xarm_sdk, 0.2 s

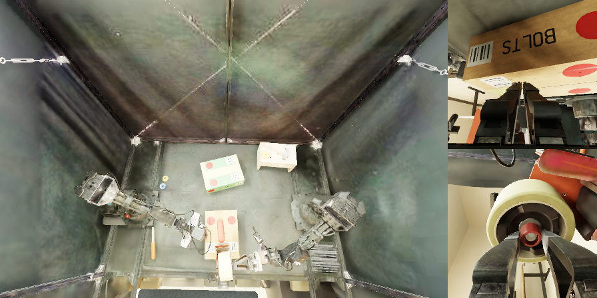R -248 -35 226, -14 99 -4, 11 -2 -99, 23. L -136 92 111, -24 -66 -71, 94 -34 0, 0. Camera -175 8 1137, 44 0 -90, 2 -100 1
right.set_servo_cartesian([-248.2, -34.5, 225.5, -92.2, -5.9, 8.0])
right.set_gripper_position(364)
left.set_servo_cartesian([-136.2, 91.8, 111.5, -179.7, 44.5, 70.4])
left.set_gripper_position(0)

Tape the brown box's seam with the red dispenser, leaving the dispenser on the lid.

right.set_servo_cartesian([-259.9, -32.6, 225.1, -87.7, -6.8, 4.9])
right.set_gripper_position(0)
left.set_servo_cartesian([-139.9, 84.9, 108.8, -179.9, 45.2, 70.1])
